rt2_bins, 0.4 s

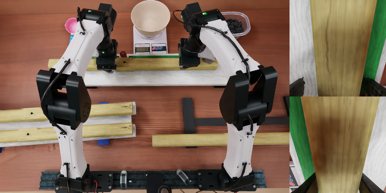R 434 -120 91, 1 14 -99, -100 1 -1, 43. L 435 165 93, -2 0 -100, 100 -2 -2, 67. Camera 62 22 783, 32 1 -95, -1 -100 -2

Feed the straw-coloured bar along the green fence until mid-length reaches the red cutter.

0 128 142 127 127 128 128 185 128 128 128 128 128 128 65
